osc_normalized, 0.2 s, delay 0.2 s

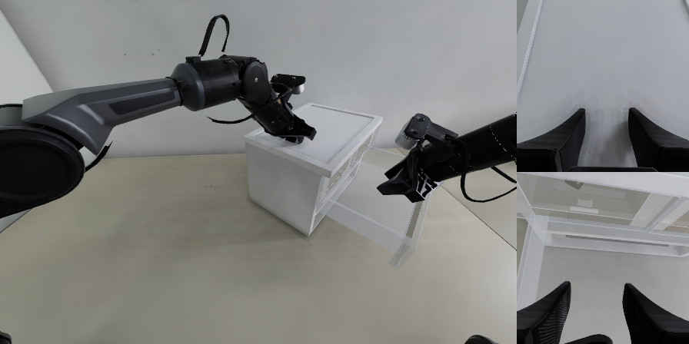R 294 -298 190, 45 37 -81, 74 -67 10, 45. L 418 -106 244, 51 -47 -72, -68 -73 0, 39. Camera -13 -30 462, 79 3 -61, 0 -100 -4

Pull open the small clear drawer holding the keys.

[0.017, 0.057, -0.002, 0.016, -0.015, 0.006, 0.06, 0.000, 0.004, 0.000, 0.000, 0.000, 0.000, 0.24]
